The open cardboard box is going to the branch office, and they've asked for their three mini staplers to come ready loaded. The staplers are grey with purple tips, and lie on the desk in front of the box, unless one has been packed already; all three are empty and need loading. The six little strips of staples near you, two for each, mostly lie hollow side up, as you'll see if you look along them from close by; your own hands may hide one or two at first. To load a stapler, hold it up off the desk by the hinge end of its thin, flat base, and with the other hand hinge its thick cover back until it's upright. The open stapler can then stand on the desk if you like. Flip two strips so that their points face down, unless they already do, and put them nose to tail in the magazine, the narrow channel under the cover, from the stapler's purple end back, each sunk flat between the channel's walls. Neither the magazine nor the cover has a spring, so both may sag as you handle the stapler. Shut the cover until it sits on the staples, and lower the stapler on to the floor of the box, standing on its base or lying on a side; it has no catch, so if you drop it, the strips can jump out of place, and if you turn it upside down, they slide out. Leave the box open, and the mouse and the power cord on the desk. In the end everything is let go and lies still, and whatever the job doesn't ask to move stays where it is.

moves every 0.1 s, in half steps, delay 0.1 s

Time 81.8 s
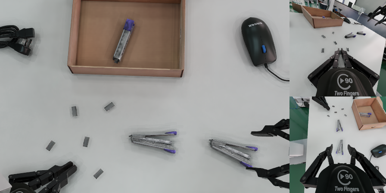C576 R548686274434574515522499598060e620606208 L466707269571541557570464438008e388626171

L523476523436478463500
L524478525434476466500
L526476527434476469500
L527478528436474470500
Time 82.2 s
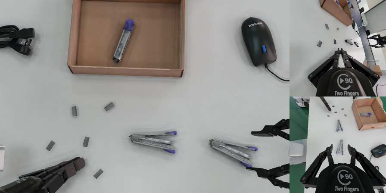C576 R548686274434574515522499598060e620606208 L470705271574549547561423484008e383619184

L529478529435472471500
L531480525434472473500
L530480527436472474500
L535482523434470476500
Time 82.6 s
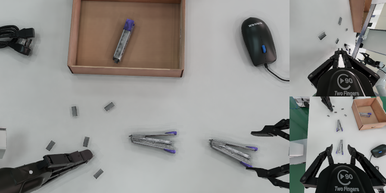C576 R548686274434574515522499598060e620606208 L474705274574556536540419542008e382613197

L539484521432470479500
L539484521432470479500
L541486522433468482500
L545490515432466484500
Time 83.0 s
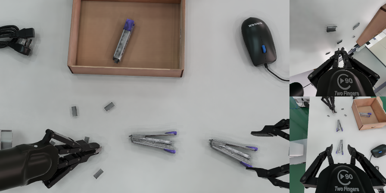C576 R548686274434574515522499598060e620606208 L478705278575562525511452587008e387609211

L545492515432466486500
L543496514430464490500
L536502507461484494500
L528506502493502496500
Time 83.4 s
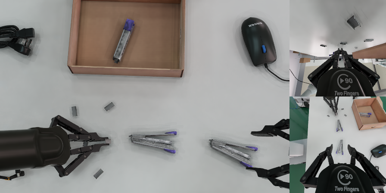C576 R548686274434574515522499598060e620606208 L483707282574566514482499598008e394607224

L515510491
L515506488
L513498492499502497515
L510498492499502497515
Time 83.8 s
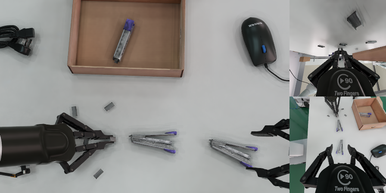C576 R548686274434574515522499598060e620606208 L484709283575565514482500598009e398609227

L508498491499502497511
L507498493
L507498493
L507498493
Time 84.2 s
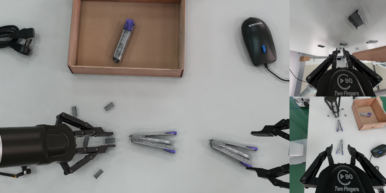C576 R548686274434574515522499598060e620606208 L484709283575565514482500598022e398610226

L507498493
L506498494
L504498498
hold
hold
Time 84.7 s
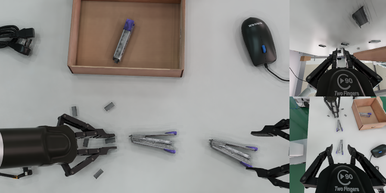C576 R548686274434574515522499598060e620606208 L485709282575564513483501599022e398610227

hold
L500470500
L500444500
L487450501536518504505
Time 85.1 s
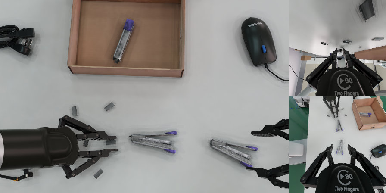C576 R548686274434574515522499598060e620606208 L486705280576564511484502599022e396608225

L477472495568536509505
L472492481572536511500
L469498477571534513500
L472500477571534516500
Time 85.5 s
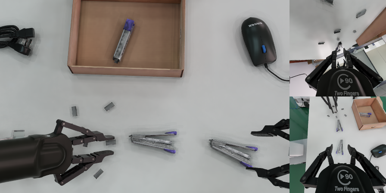C576 R548686274434574515522499598060e620606208 L485698278577560521510455589026e387606215

L472504474570532517500
L475504472571532520500
L475506469569530522500
L476508467569530522500
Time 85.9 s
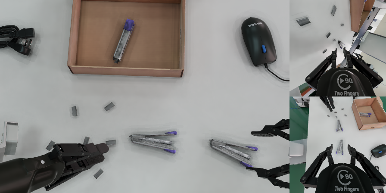C576 R548686274434574515522499598060e620606208 L482696274576555534539419544026e381609199

L477512466567528522500
L481514463567528525500
L482514462568528528500
L485514461567526530500
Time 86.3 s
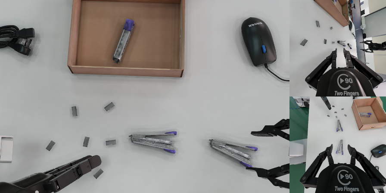C576 R548686274434574515522499598060e620606208 L477697270576548545559421485026e381614184

L489514462567524530500
L489516462566520534500
L491518463564518537500
L492520461563518539500
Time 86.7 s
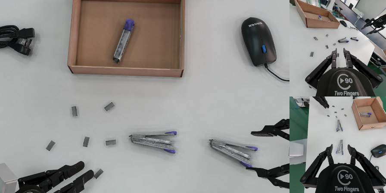C576 R548686274434574515522499598060e620606208 L473698265573540555568462438026e385621169

L492518466565518540500
L498514474534508520500
L504506486
hold
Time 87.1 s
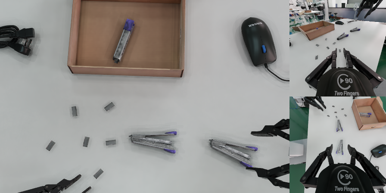C576 R548686274434574515522499598060e620606208 L472701260571536561565500424026e392628156

hold
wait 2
L509514511
L522528522
L528530526
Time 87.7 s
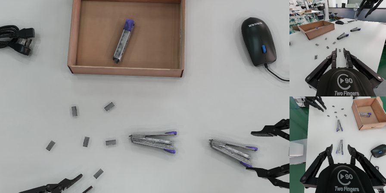C576 R548686274434574515522499598060e620606208 L473704261570536561566500425026e393630157

L529528529
L519520522
L512512515
L504506508
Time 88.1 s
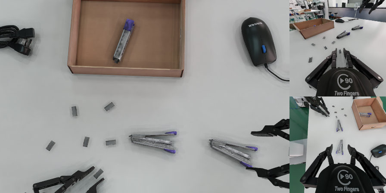C576 R548686274434574515522499598060e620606208 L477709265570536562566500425026e397635161

L505504503
L502502501500500500481
L502500501500500500481
L502500501500500500488
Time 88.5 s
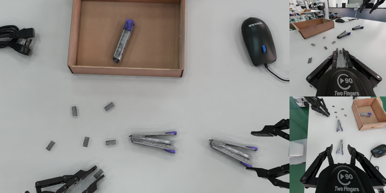C576 R548686274434574515522499598060e620606208 L478710266570535562566500425014e398636161

hold
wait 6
L500486500
L500472500
L518464505525520524500
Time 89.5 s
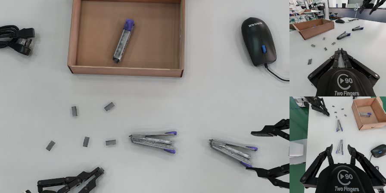C576 R548686274434574515522499598060e620606208 L479708266570535562566500425008e397636162

L534464513550538545500
L545464523560546547500
L544470524561548545500
L548472525562548544500
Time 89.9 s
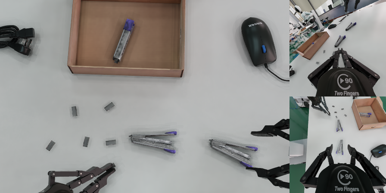C576 R548686274434574515522499598060e620606208 L486702268576536554538543418008e395635167

L548474525563548542500
L551478524565548540500
L551480524565548540500
L551484524563550539500
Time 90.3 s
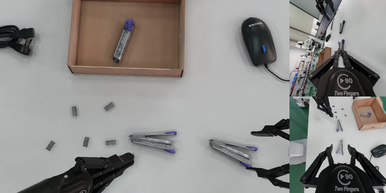C576 R548686274434574515522499598060e620606208 L495698273581539543491582443008e396637179

L552486527563550539500
L551490529564550537500
L553492525564550537500
L553498525562550536500
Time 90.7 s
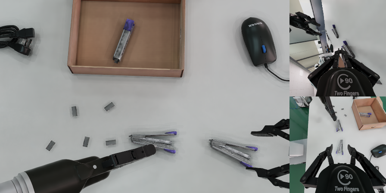C576 R548686274434574515522499598060e620606208 L505697277583546532453588495008e400638194

L556500525565552536500
L554504526565552536500
L554508524565552536500
L554510524565552536500
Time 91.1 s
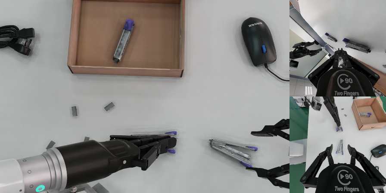C576 R548686274434574515522499598060e620606208 L516699282580555525441561554008e407638208

L557514523565554533500
L557522523566556531500
L555530522561556531500
L536528511532532516500
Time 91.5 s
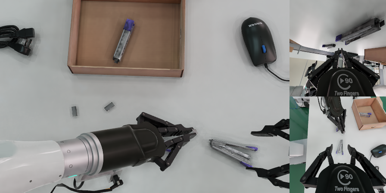C576 R548686274434574515522499598060e620606208 L527704286574564522463511592008e416637219

L517520507508508503500
L503518499
L502512494
L502504497498500499515
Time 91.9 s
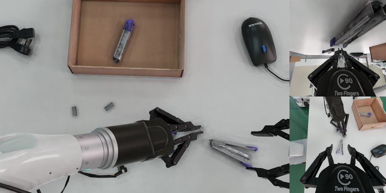C576 R548686274434574515522499598060e620606208 L530708288573565522471500596008e420637222

L501502496498500499515
L501500496500500500511
L499502497
hold
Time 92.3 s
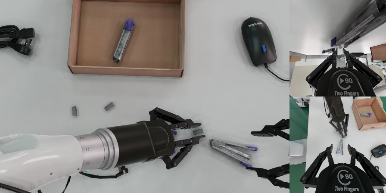C576 R548686274434574515522499598060e620606208 L530708287573565522471500596022e420637222

hold
hold
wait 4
L500472500
L500444500
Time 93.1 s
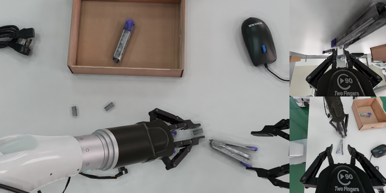C576 R548686274434574515522499598060e620606208 L530707287573565521471501596022e419637221

L468446501476476486500
L433466496449452476500
L412490488438444471500
L417490484437446468500
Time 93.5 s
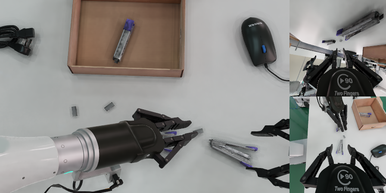C576 R548686274434574515522499598060e620606208 L523698287576561523452529583022e412635217

L417494484438444466500
L418496487441444466500
L418500482444446465500
L420500483445446464500
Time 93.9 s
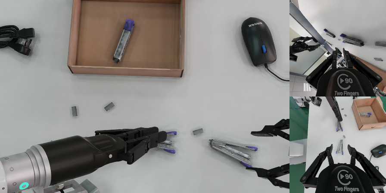C576 R548686274434574515522499598060e620606208 L507695284580551530440571537022e402636203

L420504483445446464500
L423504483446446462500
L424506484447448460500
L427508480448448459500
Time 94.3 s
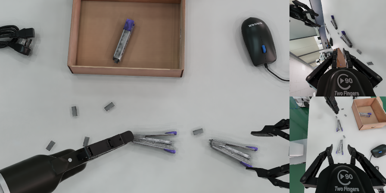C576 R548686274434574515522499598060e620606208 L491694282579543543460590483022e395635186

L426510482448448459500
L427512480448448456500
L427514483449450454500
L428516481450450455500
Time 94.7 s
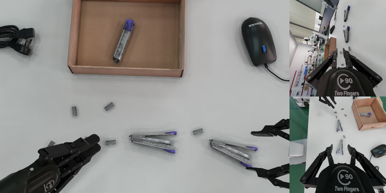C576 R548686274434574515522499598060e620606208 L476695279573537558504582443022e393633170

L427516483452450454500
L428516481453450452500
L427520483453450448500
L430520483456450447500
